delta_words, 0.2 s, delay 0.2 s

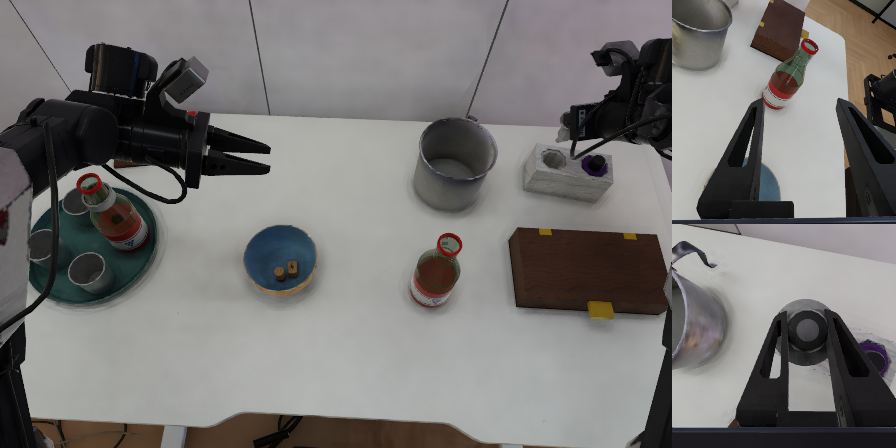R 380 607 522, -14 71 69, 98 2 18, 24. L -97 504 366, 97 26 0, 12 -43 -90, 47. Camera 790, 0 88 48, 100 0 0

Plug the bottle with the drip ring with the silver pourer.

R left 92 up 45 near 27 tipaway 2 ccw 15 tipleft 10 close 24 L up 2 near 1 tipaway 0 open 1
